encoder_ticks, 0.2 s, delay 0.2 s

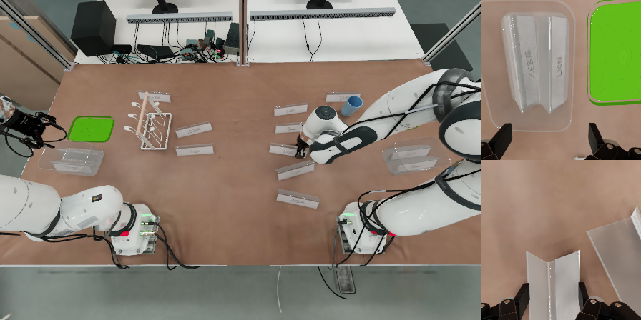R joints 15 15 17 -151 -14 165 146, 345 -280 8, 0 0 -100, -98 18 0, 60. L joints 21 1 25 -130 -8 120 -33, 339 852 188, -4 -21 -98, 99 -10 -2, 89. Camera -53 22 936, 35 1 -94, -1 -100 -1
2215,2215,2239,332,1884,3926,3710,60,2285,2055,2335,572,1955,3408,1675,89

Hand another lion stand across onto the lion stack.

2161,2135,2312,324,1978,3853,3641,21,2239,1981,2282,510,1959,3429,1559,88
